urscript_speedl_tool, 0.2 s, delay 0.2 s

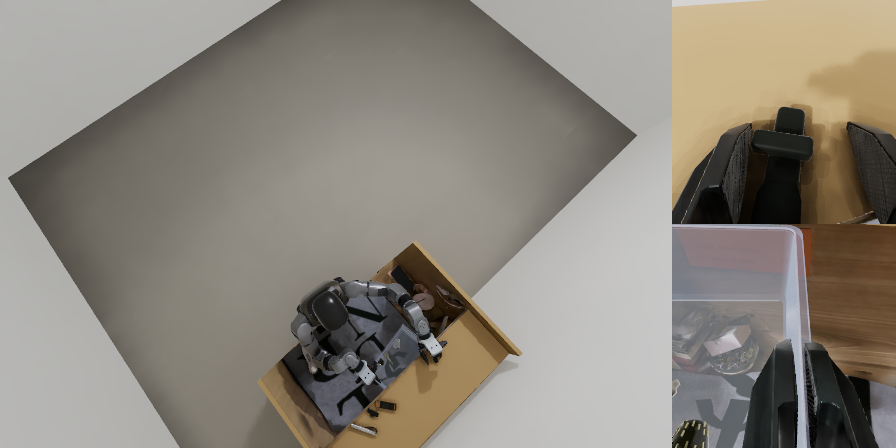R 179 1435 -309, 74 29 -61, -64 1 -77, 4. L 393 1350 -208, 38 39 -84, -91 -3 -42, 53. Camera 1730, 0 97 26, 100 0 0

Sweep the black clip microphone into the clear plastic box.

speedl(in_tool([0.000, 0.000, 0.000, 0.00, 0.00, 0.00]), a=5) # right
rq_move(255) # right
speedl(in_tool([-0.014, 0.122, -0.029, -0.39, -0.03, 0.19]), a=5) # left
rq_move(93) # left
